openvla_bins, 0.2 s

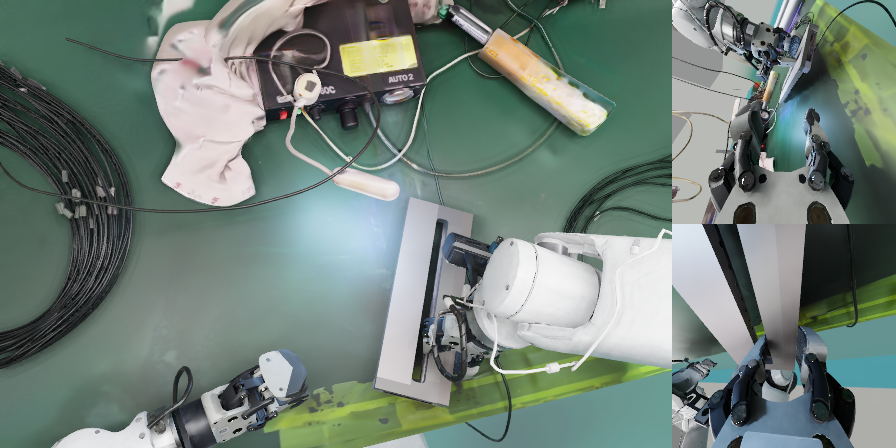R 140 167 786, -25 41 88, 95 30 13, 37. L -47 192 723, 90 -34 25, 2 62 78, 55. Camera 853, 11 -15 -98

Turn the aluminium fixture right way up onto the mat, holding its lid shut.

131 129 124 126 121 102 0 139 124 132 129 126 130 115
